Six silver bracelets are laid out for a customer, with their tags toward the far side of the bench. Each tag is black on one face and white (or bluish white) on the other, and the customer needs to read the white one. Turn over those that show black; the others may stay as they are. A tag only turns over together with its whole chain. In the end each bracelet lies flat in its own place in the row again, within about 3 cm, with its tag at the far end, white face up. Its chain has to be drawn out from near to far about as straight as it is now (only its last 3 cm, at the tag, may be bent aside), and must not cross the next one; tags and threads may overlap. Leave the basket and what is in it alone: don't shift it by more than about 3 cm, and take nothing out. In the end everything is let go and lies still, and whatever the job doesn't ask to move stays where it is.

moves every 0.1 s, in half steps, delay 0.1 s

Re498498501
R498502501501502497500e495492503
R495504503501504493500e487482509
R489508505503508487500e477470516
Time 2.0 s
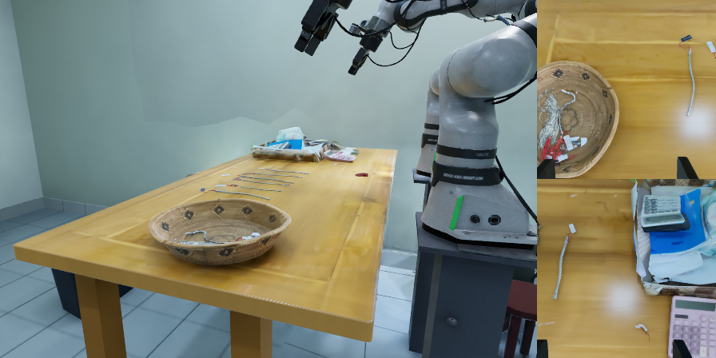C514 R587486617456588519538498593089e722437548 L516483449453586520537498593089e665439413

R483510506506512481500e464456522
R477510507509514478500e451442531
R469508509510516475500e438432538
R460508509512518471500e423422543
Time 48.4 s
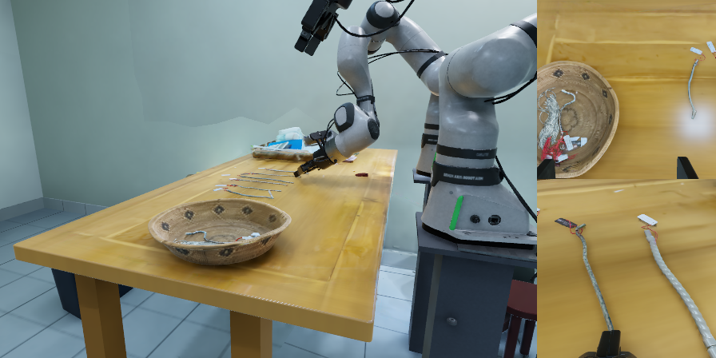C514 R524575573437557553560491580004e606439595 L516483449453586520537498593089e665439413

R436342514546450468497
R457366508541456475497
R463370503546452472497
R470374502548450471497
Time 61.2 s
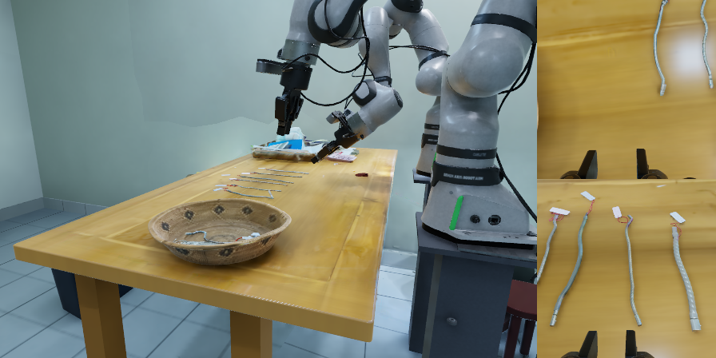C514 R543564561431564533544500590025e625427603 L509536486484598508547501588031e608411432

L456664607490506476494
L457658602491506478500
L462642593493504481500
L464628585492504484500
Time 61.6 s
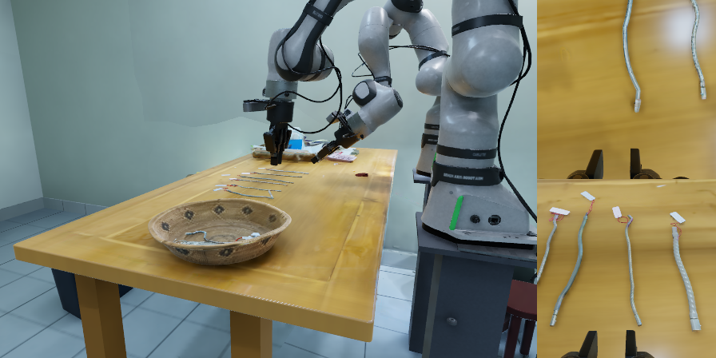C514 R543564561431564533544500590025e625427603 L504561500497600502551500586024e578416445

L471586562495502489500
L477550539
L482518518
L488498504
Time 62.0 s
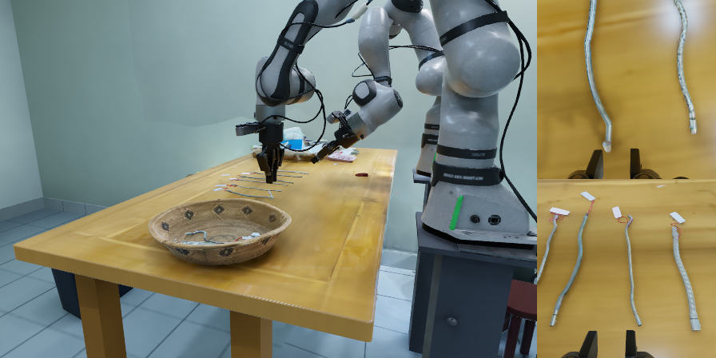C514 R543564561431564533544500590025e625427603 L502570507502600502552498585024e566422451

L493490499
L497492495
L499492494
L502494495
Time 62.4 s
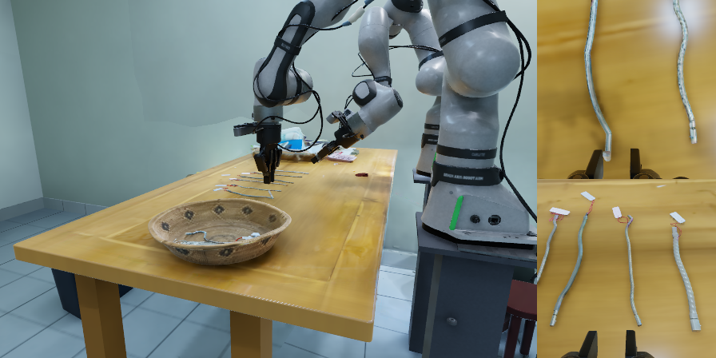C514 R543564561431564533544500590025e625427603 L501570507501600501552499586024e565423451

L503494496
L504494498
L504496498
L503496496
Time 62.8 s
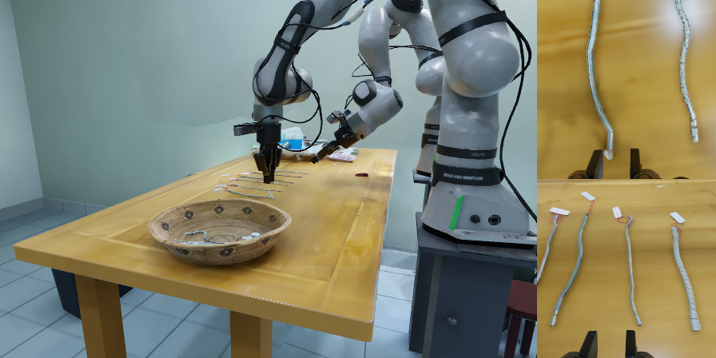C514 R543564561431564533544500590025e625427603 L501569507501600500551500586024e565423451

L503498496
L503500496
L504502498
L504502498
L504502498
hold
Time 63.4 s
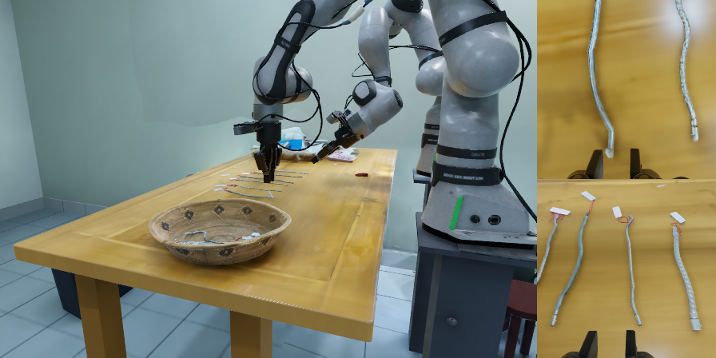C514 R543564561431564533544500590025e625427603 L501569507501600500551500586024e566423451

hold
hold
hold
hold
L482506500501500502476
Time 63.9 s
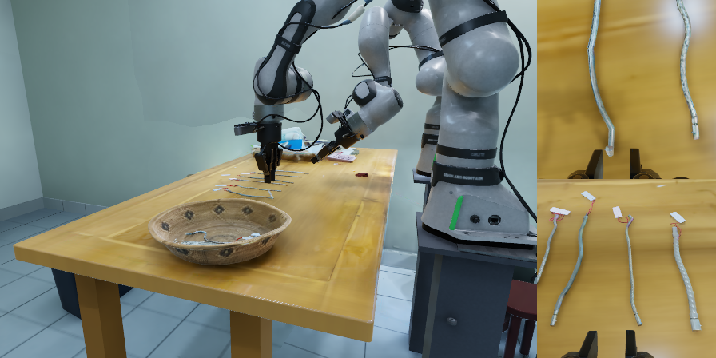C514 R543564561431564533544500590025e625427603 L501569506501600500551500586024e566422451

L466512499501500502476
L461530502501500502479
L458548510503500501489
L470562515
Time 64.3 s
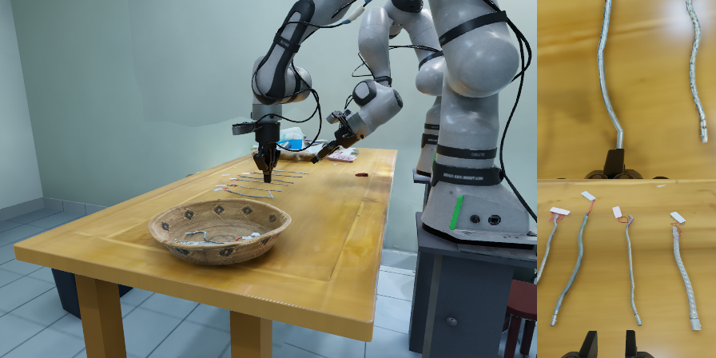C514 R543564561431564533544500590025e625427603 L498570505500600499551501586000e564424451

L481568516
L493558513
L501544506
L504526504
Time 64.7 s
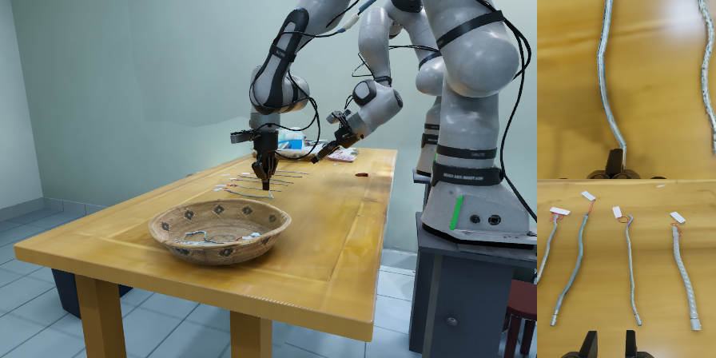C514 R543564561431564533544500590025e625427603 L499576505501600500551500586000e561426452

L511514499
L516510496
L519506493
L521506489
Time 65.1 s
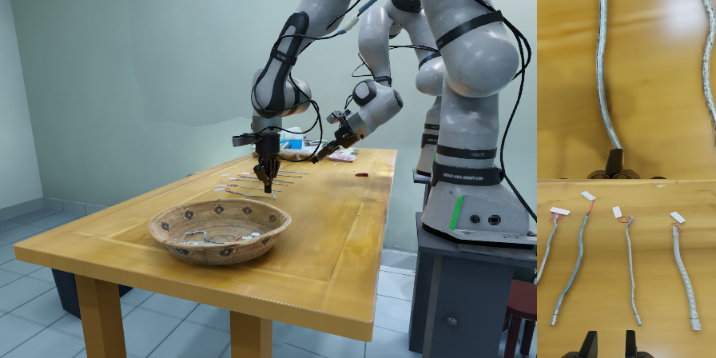C514 R543564561431564533544500590025e625427603 L501578504501600500552500586000e561426453

L525504487
L526504485
L528502484
L521492487
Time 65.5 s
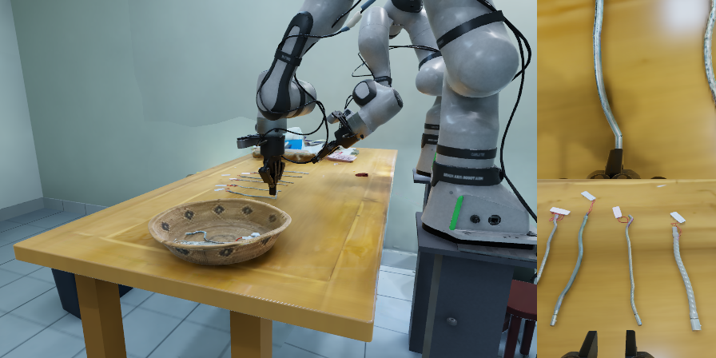C514 R543564561431564533544500590025e625427603 L505579502501600500552499586000e562425452

L514480493
L494460505
L479444515
L458452528500508500525
